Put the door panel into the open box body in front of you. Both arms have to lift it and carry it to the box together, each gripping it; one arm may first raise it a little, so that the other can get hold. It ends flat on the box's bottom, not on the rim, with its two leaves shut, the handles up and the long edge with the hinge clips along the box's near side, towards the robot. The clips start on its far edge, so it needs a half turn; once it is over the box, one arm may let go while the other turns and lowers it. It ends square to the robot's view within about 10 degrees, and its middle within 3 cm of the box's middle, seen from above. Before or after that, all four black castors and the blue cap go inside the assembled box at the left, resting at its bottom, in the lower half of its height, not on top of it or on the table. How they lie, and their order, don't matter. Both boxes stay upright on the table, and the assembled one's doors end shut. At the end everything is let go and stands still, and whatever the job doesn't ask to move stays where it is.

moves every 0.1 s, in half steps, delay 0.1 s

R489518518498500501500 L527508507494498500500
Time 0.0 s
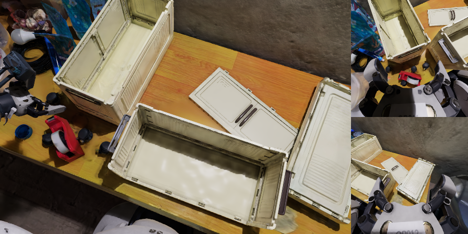C569 R622631255497525597600501503127e585669152 L416657329557560557570501429126e377660228

R478538538496502501500 L554516513487498500500
R466548548495502504500 L575518515485500498500e463454530
R464548548493500504500 L576516517483498499500e455438537
R465548550493500504500 L572526512480498502500
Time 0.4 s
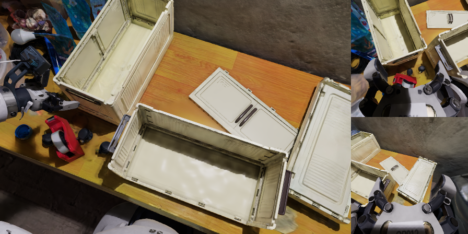C569 R618638262499527596600502501127e583671153 L426659332556563554573494432126e374656232

R473534535494500502500 L552518507485500500500
R473534535492500502500 L553514509485500498490e478450546
R473540543490504503500 L561514515479496498490e475432564
R465548550489504505500 L568520517475496501493
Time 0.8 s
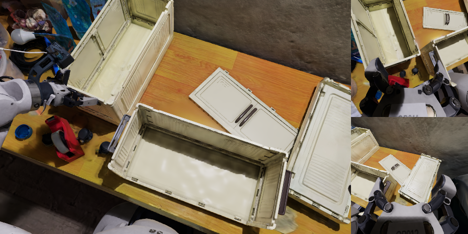C569 R614645268500531595600504499127e584671153 L436662334556568547574486434123e369648239

R473534535493500504500 L546512513484498503500
R475534535490500503500 L545512512486498502475
R475540543487506504500 L557514514479496498475
R467548550485504505500 L565516516477496499484
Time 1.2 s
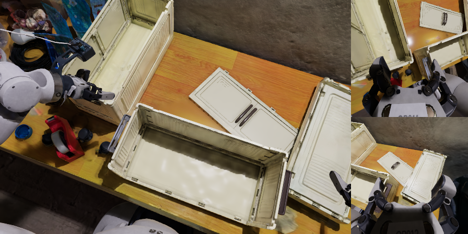C569 R610652276501538593600507496127e586669155 L447665336554575539576477439109e367637252

R473532535490500503500 L544510514485498500500
R477534534489502503500 L547512511485500498479
R477542542483506505500 L552518514479496498479e547514559
R469550551481506506500 L565520514475496499486e555512565
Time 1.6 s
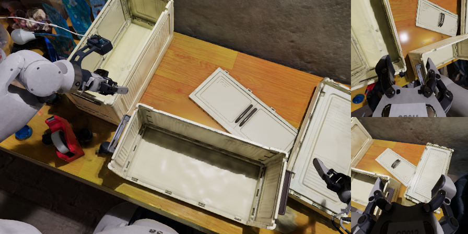C569 R605660284503546589599509491127e593665158 L457668339554579530577468444086e373638264

R479534535489504503500 L543512510484498501500
R479534534487502504478 L541512511485498498486
R475542543481506506478 L544520514481496499486
R471548548479506506485 L554526513479496498491e547498546
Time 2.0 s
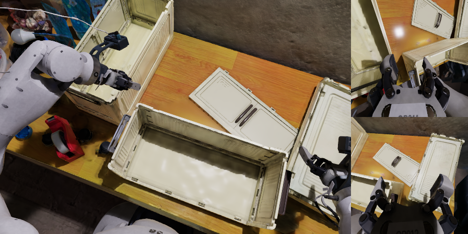C569 R600670294505557582598513485114e601659167 L469671342554582519578459452063e383640275

R479530534487502504500 L538516509485498498500e526484532
R479528535487504504476e506508561 L529516514487498500500
R475538543481508506476 L536520516485496498500
R465546550478506509484 L543528512481496499500
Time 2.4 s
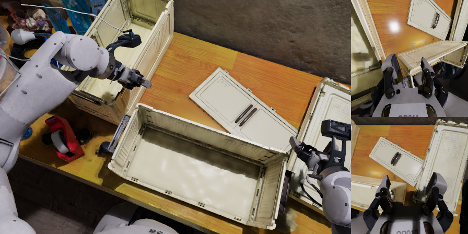C569 R595678301506567574597514479092e605658180 L477675344556583510578452459058e391640281

R477526536487504506500 L529518508487498500500e526486524
R479528535487506506480 L528516508489498499500e521482523
R477540542481510506481 L528522517487496500500
R469548549478510509487 L538526516485496498500
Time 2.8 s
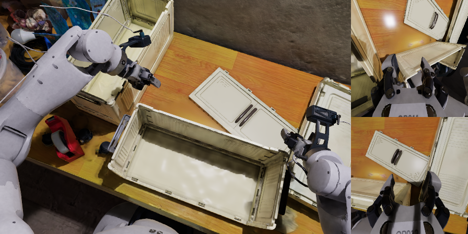C569 R590685309506576565595515473071e602661195 L484679346556583503578448466058e398639286

R471546550478512509492 L535524512485498498500
R473546550477514507493e482484585 L533522511485498498500e538488522
R472544546479512506495e482476579 L530522510487498498500e535484521
R476544545479512506500 L525522513489498499500
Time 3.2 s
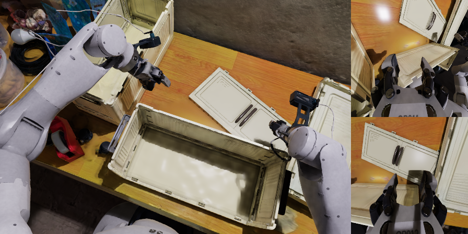C569 R585694317506585553592516463059e598662210 L490683347558581495577443472058e406639290

R474548545479516506500 L524518511489498499500
R474546545481516506500 L523516508491498498500
R471546544481518506500 L521512506491498498500
R473548543482520503500e448476572 L516512506491498498500e522486512
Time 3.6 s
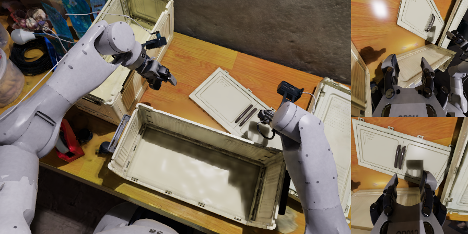C569 R579704327507592538586514450058e589659227 L496687350559580490577440478058e413638293

R472544540484518503500e449474566 L514510504493500498500e518482511
R485528525490512501500 L507510508
R487522519494512500500 L506506505
R486522517496514499500 L506504505500498500500
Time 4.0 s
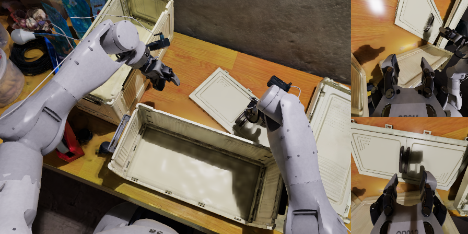C569 R574712334509595529580510440058e580655238 L499688350560579487576438481058e417637294

R482522516496512499500 L504504505
R487518512498510499500 L503502503498500501500
R491514511498508499500 L503502503e504484505
R494510508498506499500 Le500484506
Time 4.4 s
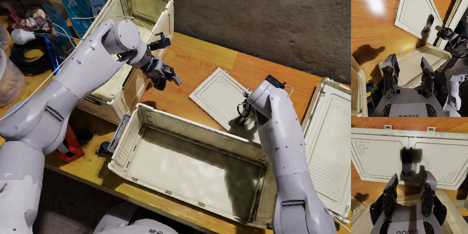C569 R571716337512596526575508434058e574655243 L500689351561578486576438482058e418636295

R496508507 L497506505
R495506506498504501500 L499502504
R495506506498506501500
R496506507 L503500503
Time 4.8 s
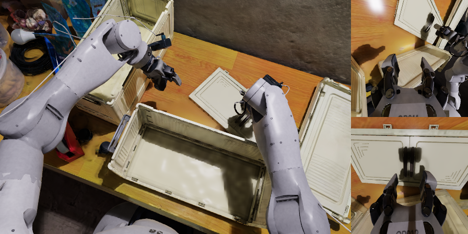C569 R570717338513596524573507432058e571654245 L500689351560579486576438482058e419635295

R495506506500504500500 L503502503499498498500
R497504503
Le497488503
Le497486503
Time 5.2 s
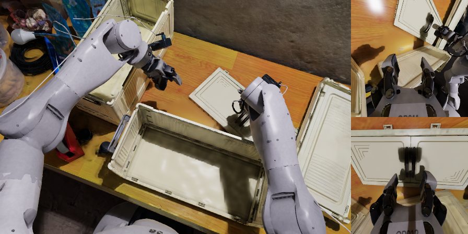C569 R569718339514596524571507430058e568653246 L500689351561578486576437482058e419634295

L494504502
hold
hold
hold
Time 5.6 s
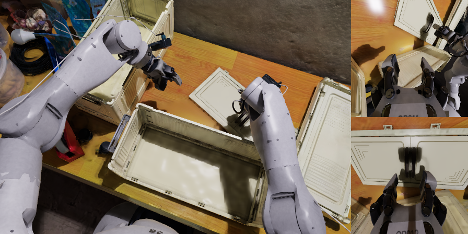C569 R569718339514596524571507430058e568653246 L500689351561578486576438482058e418633296

hold
hold
hold
hold
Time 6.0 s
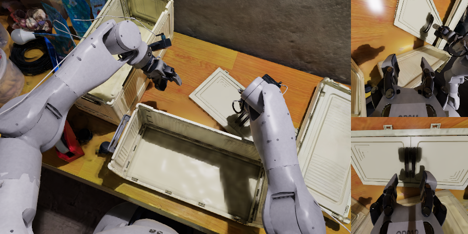C569 R569718339513596524571507430058e569653246 L500689351561578486576437483058e418633296

hold
Re516476506
Re532450509
R518498499498500492500e533436513
R525498499498500488500e525428515
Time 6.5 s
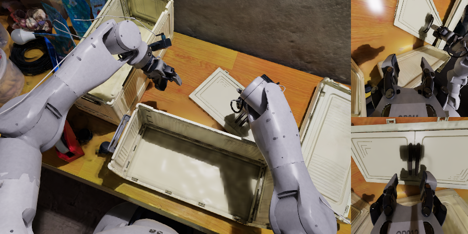C569 R565719339508597523571511430058e571648247 L500689351561578486576437482058e418633296

R543492504502502485500e522420516
R559484509505504482500e516410518
R565482514507506481500e504396522
R567482513507508481500e503410518
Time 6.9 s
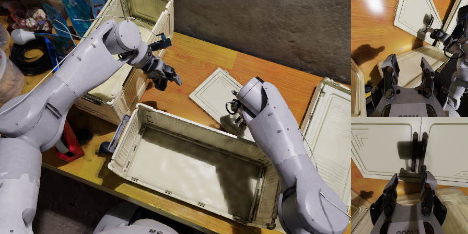C569 R561721337505598521573511432058e573641249 L500689351561578486576437482058e418633296

R572482512507510481500e504424513
R583480513507512481500e505438509
R585478512506512479500
R584478515506512479500
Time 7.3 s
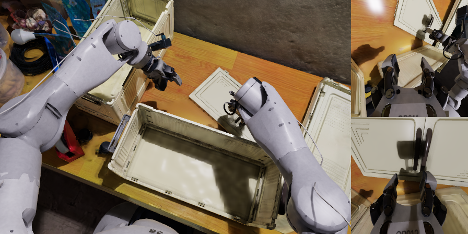C569 R559721337505598520574510433058e572634251 L500689351561578486576437482058e418633296

R573480514507512483500
R570480512508512485500
R569480513506510486500
R569480513506510486500
